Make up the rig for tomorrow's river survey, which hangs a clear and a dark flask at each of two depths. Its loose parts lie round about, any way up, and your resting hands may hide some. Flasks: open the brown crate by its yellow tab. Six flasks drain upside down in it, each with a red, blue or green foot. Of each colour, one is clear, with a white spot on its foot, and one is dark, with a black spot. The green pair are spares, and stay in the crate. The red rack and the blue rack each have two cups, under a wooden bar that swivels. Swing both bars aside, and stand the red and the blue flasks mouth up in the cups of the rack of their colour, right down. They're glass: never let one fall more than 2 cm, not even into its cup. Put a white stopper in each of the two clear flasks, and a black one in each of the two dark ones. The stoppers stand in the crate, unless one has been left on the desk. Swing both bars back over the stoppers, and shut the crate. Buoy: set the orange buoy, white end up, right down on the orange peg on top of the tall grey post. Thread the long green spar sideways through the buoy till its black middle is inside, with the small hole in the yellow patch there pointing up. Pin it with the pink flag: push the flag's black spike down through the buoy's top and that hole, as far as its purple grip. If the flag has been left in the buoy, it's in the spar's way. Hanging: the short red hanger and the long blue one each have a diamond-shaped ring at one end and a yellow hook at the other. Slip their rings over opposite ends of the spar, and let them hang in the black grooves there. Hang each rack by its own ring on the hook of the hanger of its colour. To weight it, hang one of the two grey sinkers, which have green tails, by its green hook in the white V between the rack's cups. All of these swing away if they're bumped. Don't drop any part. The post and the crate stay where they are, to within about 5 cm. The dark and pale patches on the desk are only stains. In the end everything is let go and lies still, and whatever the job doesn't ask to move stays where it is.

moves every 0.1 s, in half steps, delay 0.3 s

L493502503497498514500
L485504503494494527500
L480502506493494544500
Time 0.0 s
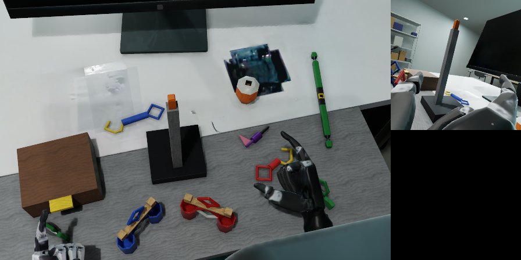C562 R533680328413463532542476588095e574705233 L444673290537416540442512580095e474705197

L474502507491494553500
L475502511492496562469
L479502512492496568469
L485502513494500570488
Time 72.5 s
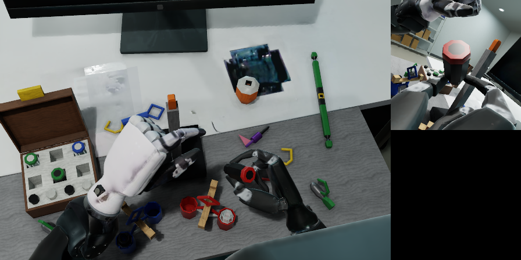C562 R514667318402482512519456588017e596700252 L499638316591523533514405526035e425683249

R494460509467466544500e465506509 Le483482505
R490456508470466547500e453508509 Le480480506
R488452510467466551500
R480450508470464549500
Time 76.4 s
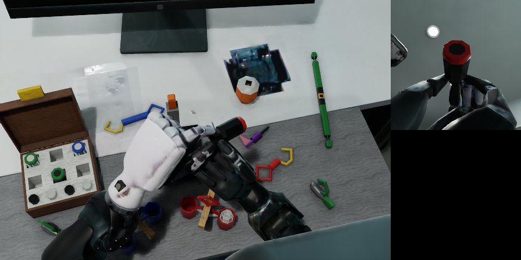C562 R506640320472404495440513579018e573700261 L505640319591521535513404524017e426680255

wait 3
R501520496
R501540494
R522550504499510496500
R544548513500520492500
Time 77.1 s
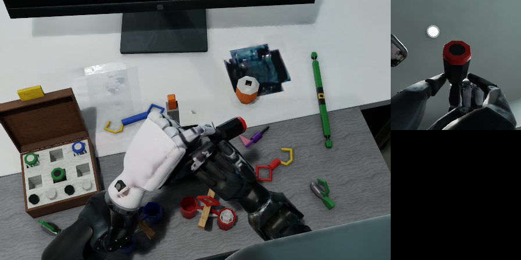C562 R506640320473404494440512579028e573701261 L505640319591521535513404524017e426680255

R582512521504530489500
R609480526507538485500
R625462519514540482500 L487504485498494510500
R638452514518542483500 L471508470494486517500e458484467
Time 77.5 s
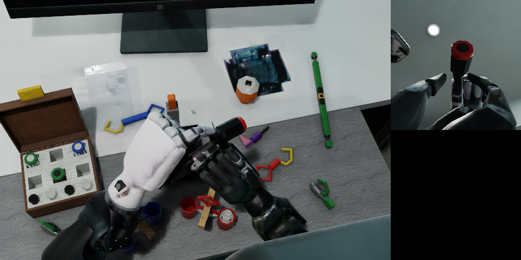C562 R511646321471404495446512583028e577701258 L505640319591521535513404524017e426680254

R628464503518536471500 L455514452488482528500
R623476496517532465500 L449514439485484536500
R623480496517532458500 L444522444478492547500
R619482496515532454500 L442526456475500552500
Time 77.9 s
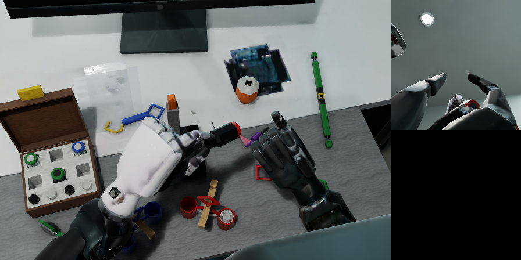C562 R533639325460409495470509595028e591700256 L502641317587529540519406528017e421677251

R602480498515528458500 L437526481472504556500e432402482
R587480501511526464500 L433522497471508553500e447398498
R567484503509522473500e563460480 L436514512468512549500
R553486502506518479500e544470482 L436514526466512548500
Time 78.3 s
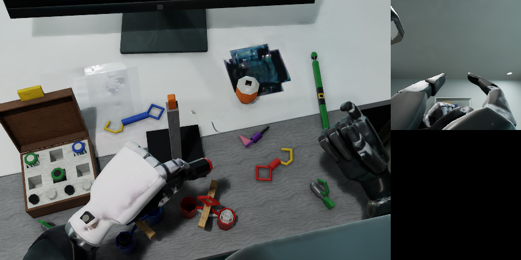C562 R556633324439421496491502600028e613693253 L493648307571562533545423545017e407664244

R528494502502510488500 L468532538469514545500
R510500500501504494500 L499552547470516539500
L535574540473520533500
R500504500 L555584532478522530500
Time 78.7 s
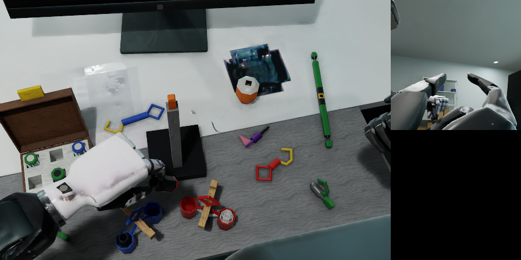C562 R568629325427431500504496600028e625686250 L481655308548587508571456556017e401648247

L563594519480520529500
R500504500 L567598512482520527500
L555590503488516518500
L541578500492510509500
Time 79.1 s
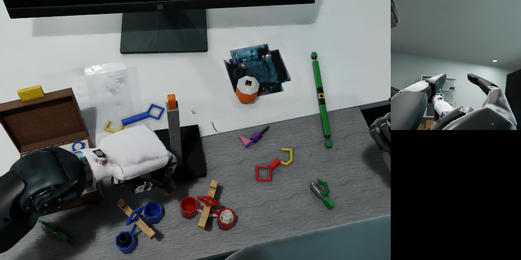C562 R569629324426432500505495600028e626685249 L485671315525596486584485553017e408645262

L521550496495506503500
L509528496
L505512497
L504508501
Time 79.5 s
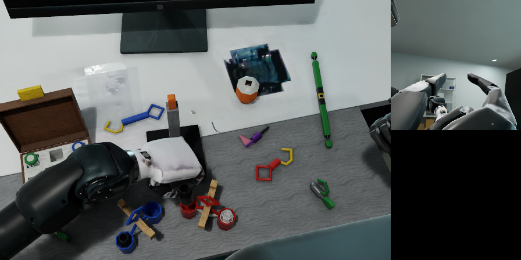C562 R569629324426433501505495600028e626685249 L494687316512597478589499546017e418650271

L504508501
L504508499
L504506499
L504502499e498490502
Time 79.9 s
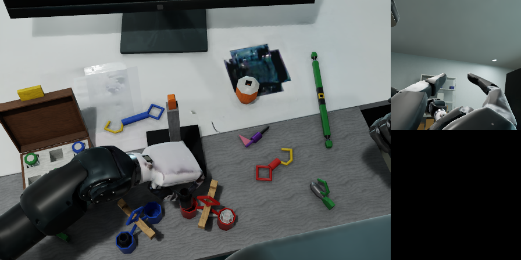C562 R569629324426433501505495600028e626685249 L493690316512597477589500546017e419652271

Le497490504
hold
L502494502
L502496500
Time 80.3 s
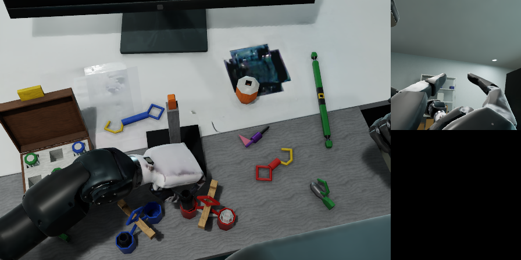C562 R569629324426433501505495600028e626685249 L494692316512597477589500545017e419652271

hold
hold
hold
hold
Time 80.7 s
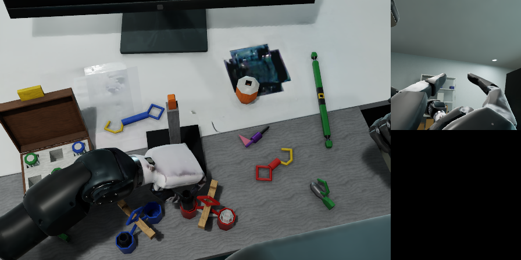C562 R569629324426433501505495600028e626685249 L494691316512597477589500545017e419651271

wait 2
L502500500505500505500
L504500501510500512500
L504502499508500510500
L503504496
L500506498
L498506498
L498504500
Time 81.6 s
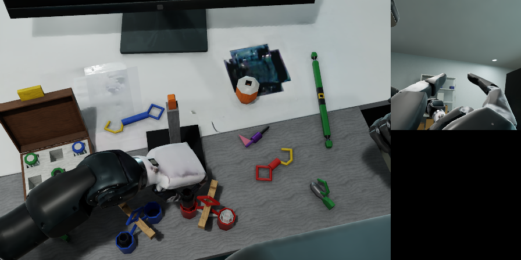C562 R569629324426433501505495600028e626685249 L495691316508598482589501546017e419651272

hold
L500504498
L500504498
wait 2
L503504496498502500500
L505504495
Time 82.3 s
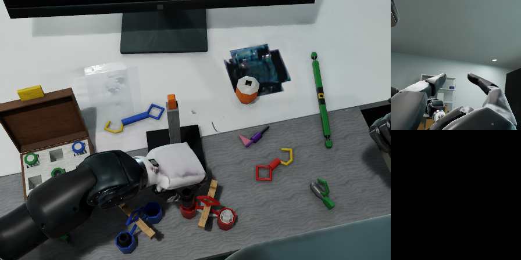C562 R569629324426433501505495600028e626685249 L495691316508598482589501546017e419651272

L505502497
L503502496
L500506498
L500510500
L500510500
L502510498e499492504
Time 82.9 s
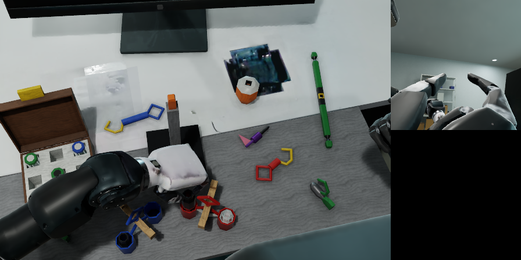C562 R569629324426433501505495600028e626685249 L495692316508598481589501545017e419651272

L502512500e499492504
L498514500
L500508502
L500510502
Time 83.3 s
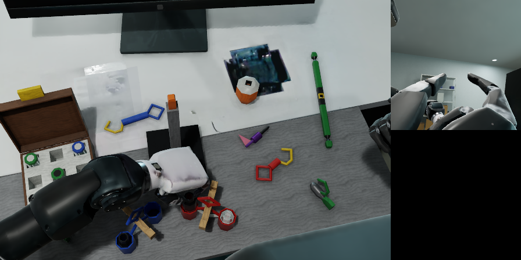C562 R569629324426433501505495600028e626685249 L496694315508598481589502545017e419652272

L500514502
L498514502
L500514500e500494502
L500514500e499492504
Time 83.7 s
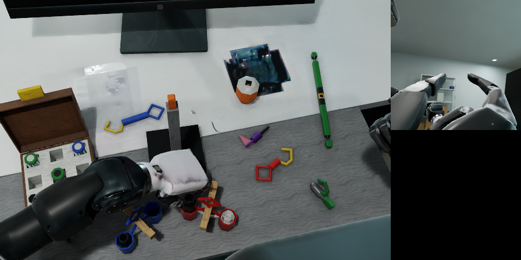C562 R569629324426433501505495600028e626685249 L495696315507598481589502545017e420651272

L498512502
L499508504
L499510504
L499510504
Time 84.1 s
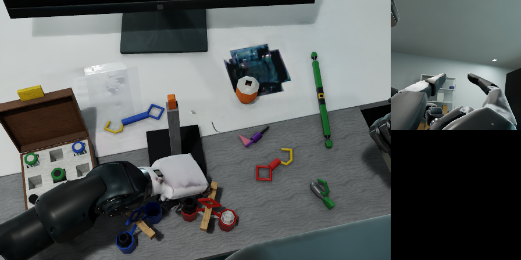C562 R569629324426433501505495600028e626685249 L496700315507598480590502544017e420652272

L500514502
L500514500
L500514500e501492504
L502508500e501488506
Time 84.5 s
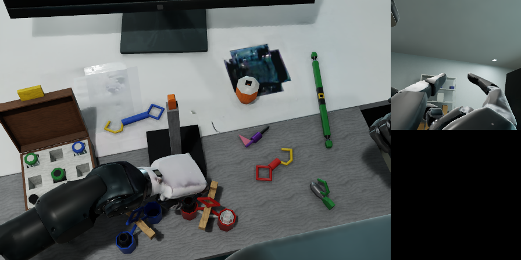C562 R569629324426433501505495600028e626685249 L495701316507598481589502545017e420652272

L498504500
hold
L496502501
hold
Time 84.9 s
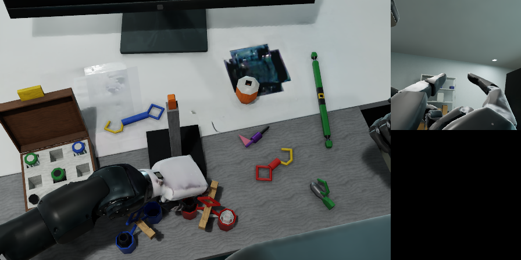C562 R569629324426433501505495600028e626685249 L496703315508598482590501544017e420652272

hold
L498502500500500500523
L500502500500500500523
L500502500500500500511
hold
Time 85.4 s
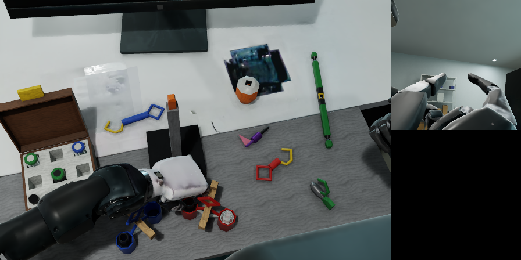C562 R569629324426433501505495600028e626685249 L496703316508598482590501544017e420651272

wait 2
L499480504
L497460505
L488442510505498507511
L477432514510496512511
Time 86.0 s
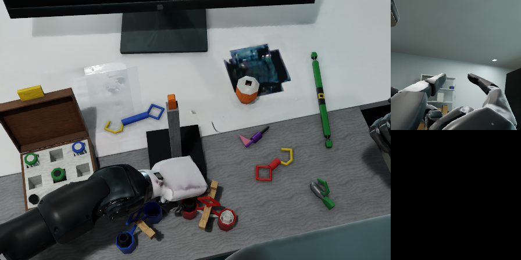C562 R569629324426433501505495600029e626685249 L496703315507598481590502544027e420651272

L452442515524488523507
L429458516534478533500
L415470526534472531500
L415476536532472525500
